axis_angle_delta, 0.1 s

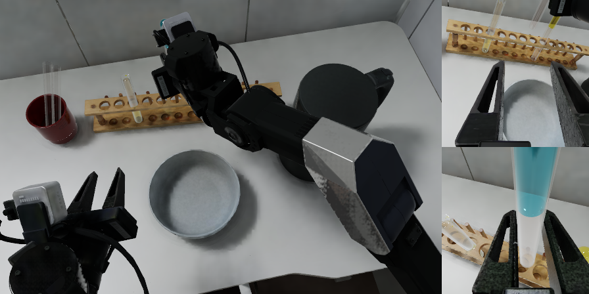R 538 54 221, 87 31 -39, 34 -94 1, 17. L 298 158 274, 95 -19 -24, -11 -94 32, 34. Camera 88 33 756, 43 -7 -90, -15 -99 0

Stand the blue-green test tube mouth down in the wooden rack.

right position: 0.2 0.2 -0.8; rotation: 0.10 -0.62 -0.78 1.3; gripper: 0.2
left position: -0.1 0.0 0.0; rotation: 0.95 -0.20 -0.22 11.6; gripper: 3.6
